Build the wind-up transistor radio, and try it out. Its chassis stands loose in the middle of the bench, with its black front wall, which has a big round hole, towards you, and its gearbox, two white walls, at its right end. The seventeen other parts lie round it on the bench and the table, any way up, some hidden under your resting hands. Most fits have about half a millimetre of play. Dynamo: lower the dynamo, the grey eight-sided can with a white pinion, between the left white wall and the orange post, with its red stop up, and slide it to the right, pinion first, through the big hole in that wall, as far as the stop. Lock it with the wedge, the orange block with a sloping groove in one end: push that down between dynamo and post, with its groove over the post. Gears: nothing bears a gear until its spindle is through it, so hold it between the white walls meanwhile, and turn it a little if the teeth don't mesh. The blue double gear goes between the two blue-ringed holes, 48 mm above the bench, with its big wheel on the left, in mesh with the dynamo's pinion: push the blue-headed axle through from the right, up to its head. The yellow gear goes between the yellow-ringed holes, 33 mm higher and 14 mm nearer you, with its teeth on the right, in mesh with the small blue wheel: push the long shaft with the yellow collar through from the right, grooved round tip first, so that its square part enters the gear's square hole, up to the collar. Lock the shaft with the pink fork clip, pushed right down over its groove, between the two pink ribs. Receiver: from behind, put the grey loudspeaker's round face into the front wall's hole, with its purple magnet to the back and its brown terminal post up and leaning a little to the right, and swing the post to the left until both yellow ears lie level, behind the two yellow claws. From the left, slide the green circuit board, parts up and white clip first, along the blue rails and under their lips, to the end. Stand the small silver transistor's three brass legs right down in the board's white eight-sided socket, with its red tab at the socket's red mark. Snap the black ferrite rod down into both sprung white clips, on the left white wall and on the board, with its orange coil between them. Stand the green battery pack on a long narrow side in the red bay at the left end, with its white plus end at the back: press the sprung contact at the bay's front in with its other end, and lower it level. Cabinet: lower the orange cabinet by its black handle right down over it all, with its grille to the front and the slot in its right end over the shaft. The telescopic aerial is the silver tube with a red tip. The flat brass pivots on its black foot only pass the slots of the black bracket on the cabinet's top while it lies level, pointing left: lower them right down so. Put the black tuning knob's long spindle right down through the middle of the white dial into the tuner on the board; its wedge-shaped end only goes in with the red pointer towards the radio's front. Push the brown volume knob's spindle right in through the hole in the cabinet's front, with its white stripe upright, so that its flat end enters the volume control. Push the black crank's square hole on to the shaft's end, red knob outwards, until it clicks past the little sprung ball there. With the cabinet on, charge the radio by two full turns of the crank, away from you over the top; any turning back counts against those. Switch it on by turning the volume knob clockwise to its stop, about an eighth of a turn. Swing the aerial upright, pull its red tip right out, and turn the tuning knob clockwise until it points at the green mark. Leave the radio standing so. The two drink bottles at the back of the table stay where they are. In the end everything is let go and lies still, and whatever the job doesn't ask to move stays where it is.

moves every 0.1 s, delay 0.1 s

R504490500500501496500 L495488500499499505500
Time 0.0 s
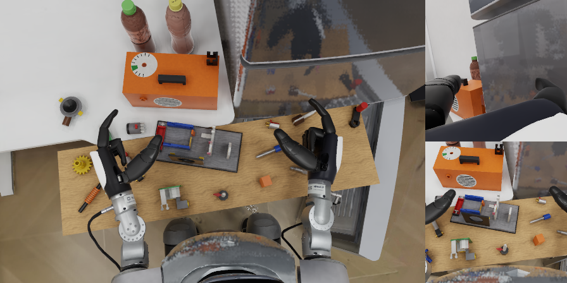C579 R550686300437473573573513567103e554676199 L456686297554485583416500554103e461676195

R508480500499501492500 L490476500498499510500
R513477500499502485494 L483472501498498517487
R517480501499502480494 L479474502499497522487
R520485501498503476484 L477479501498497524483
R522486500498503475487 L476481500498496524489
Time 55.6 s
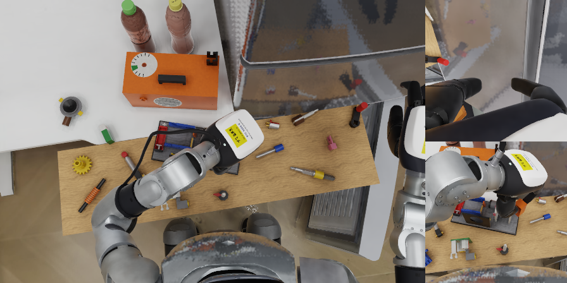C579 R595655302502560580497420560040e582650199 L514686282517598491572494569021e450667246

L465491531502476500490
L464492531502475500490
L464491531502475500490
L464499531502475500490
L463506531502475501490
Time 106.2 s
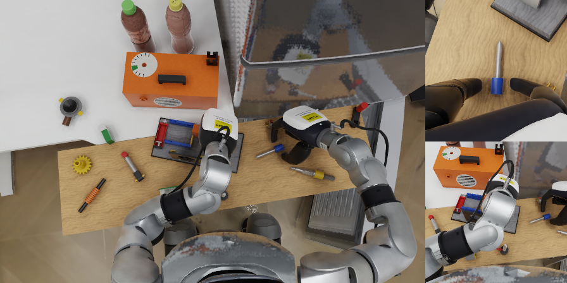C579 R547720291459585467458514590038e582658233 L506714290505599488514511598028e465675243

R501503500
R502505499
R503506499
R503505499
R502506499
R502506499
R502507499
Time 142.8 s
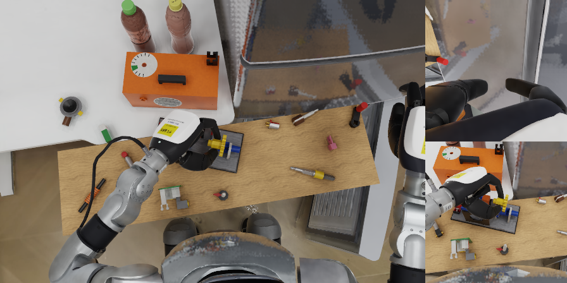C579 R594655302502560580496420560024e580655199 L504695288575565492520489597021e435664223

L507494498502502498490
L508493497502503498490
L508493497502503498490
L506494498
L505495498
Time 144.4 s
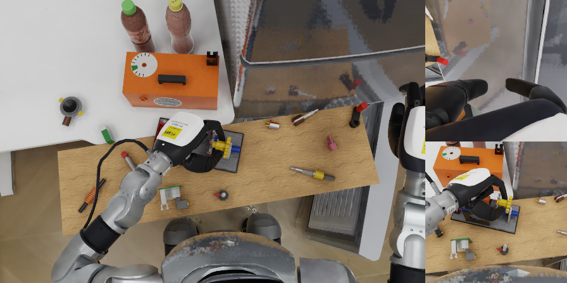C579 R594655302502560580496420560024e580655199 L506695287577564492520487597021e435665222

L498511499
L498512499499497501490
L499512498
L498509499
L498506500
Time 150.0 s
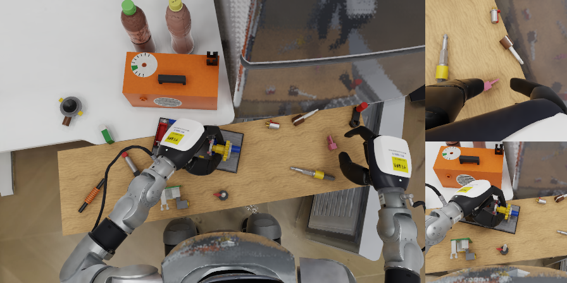C579 R583703285452576544525464590036e578657197 L506706287576565494518488598021e438668221

R478528478493499517500
R478525479493499516500
R480521481494500515500
R483518483495500513500
R486515485496500511500
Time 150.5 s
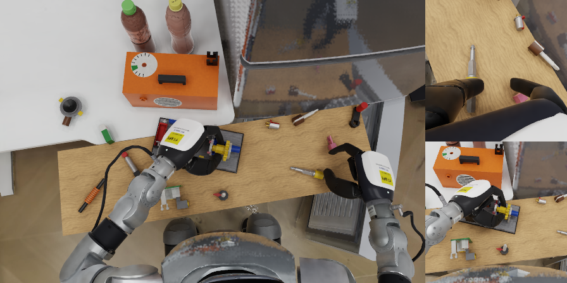C579 R576713277438570536530478593036e577659196 L506706287576565494518488598021e438668221

R487512488497500509500
R489509491498500508500
R490507492498500507500
R491506493498500507500
R491506493499500507500
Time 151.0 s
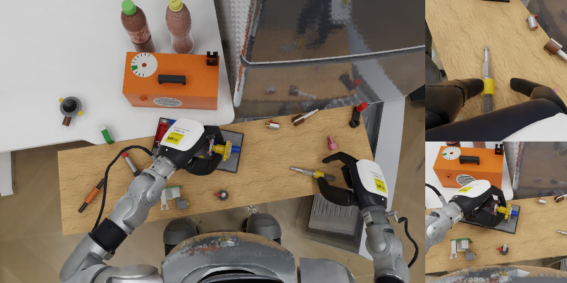C579 R574717273433567534531484594036e576660196 L506706287576565494518488598021e438668221

R492505495499500506500
R494505496499500504500
R496506497500500503500
R496505498500500503500
R495504497
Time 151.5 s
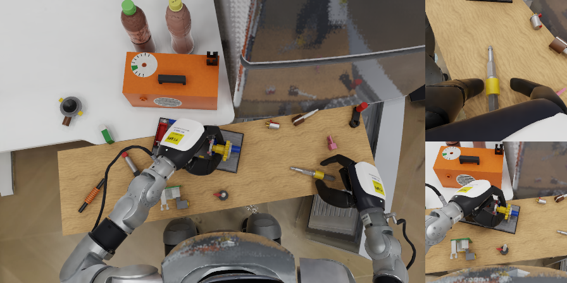C579 R574719272431565533532486594036e575661197 L506706287576565494518488598021e438668221

R495502497
R495501498
R495501498
R495501498
R496501499
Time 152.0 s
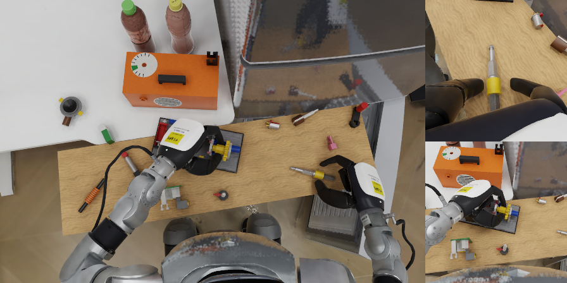C579 R573720271431564533532486594036e575661197 L506706287576565494518488598021e438668221

R497500499
hold
hold
hold
hold
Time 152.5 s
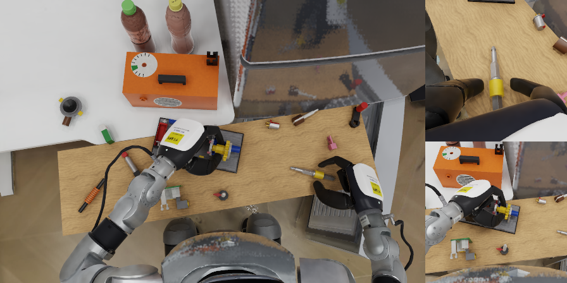C579 R572720271430563533532487594036e575662198 L506706287576565494518488598021e438668221

R502502500502500499500
R504505500504499499500
R503506499503499498500
R501508496
R499506497
R500507498
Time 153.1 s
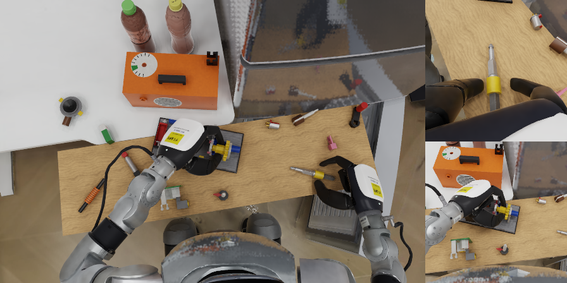C579 R573721272431562536532482593036e575663199 L506706287576565494518488598021e438668221

R500507498
R499507498
R499507498
R499507498
R499509498
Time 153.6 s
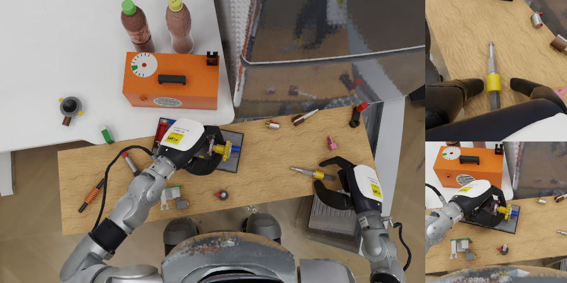C579 R574722272431562537532481593036e575664200 L506706287576565494518488598021e438668221

R500500500500500500500
hold
hold
hold
R501503500498500500482
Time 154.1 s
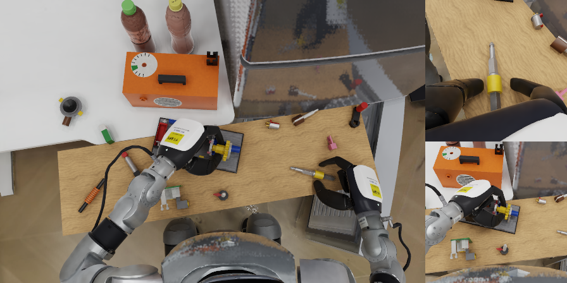C579 R573722272430562537532481593036e575664200 L506706287576565494518488598021e438668221

R501505498497500500482
R500505498497500500489
R500504499
R501504499499500499478
R500504499499500499479
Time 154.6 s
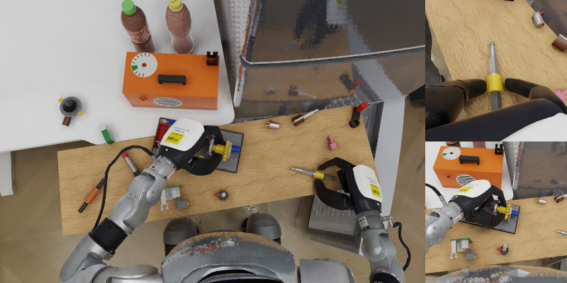C579 R573722272430562536532483593018e575664201 L506706287576565494518488598021e438668221

R500503499499499499486
R499503498499499500486
R500503498499499500486
R500503498
R500503498
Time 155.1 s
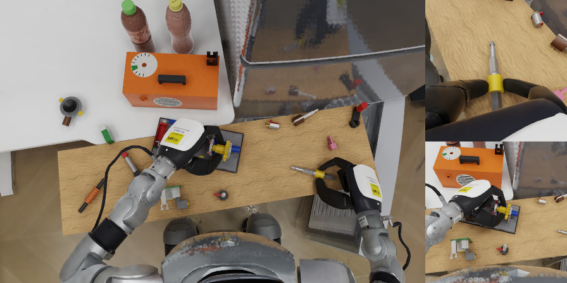C579 R574722272430562536532482593018e575665201 L506706287576565494518488598021e438668221

R500503498
R500503498
R500502498
R500502498
R500502499
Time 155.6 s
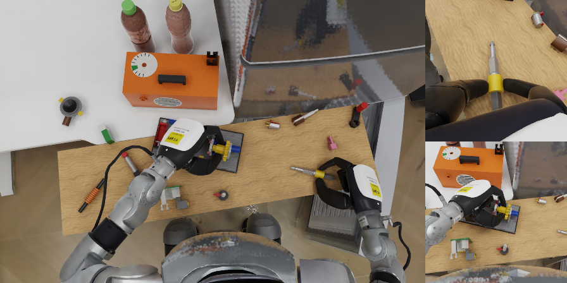C579 R574722272430562536532482593018e575664201 L506706287576565494518488598021e438668221

R500502499
R500502498
R500502498
R500502499
R500502499
R500500498
R500498498
R500495500
R500494500
R500490501
R501487502
R502479504
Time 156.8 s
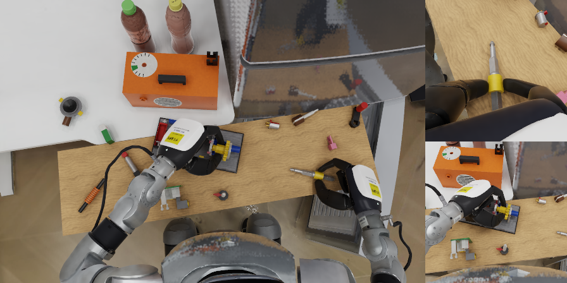C579 R573722270430564532531486594018e575662199 L506706287576565494518488598021e438668221

R503472507504501500490
R496461512504500501490
R488455517503498501490
R475457522502496502490
R467464525501495502490
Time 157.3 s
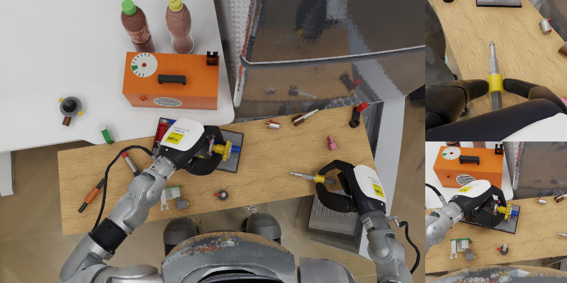C579 R569714269429566526528492596018e576656194 L506706287576565494518488598021e438668221

R463470524501495502490
R475477518502497501490
R473479516503499501490
R468479516503499500490
R460477518503499500490
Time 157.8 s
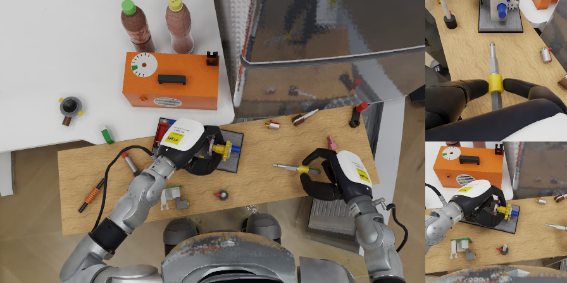C579 R556707275427565520524497597018e577654193 L506706287576565494518488598021e438668221

R471481515504499499490
R474485513505501500490
R475488513506502500490
R474488514507502500490
R477488512506501499490
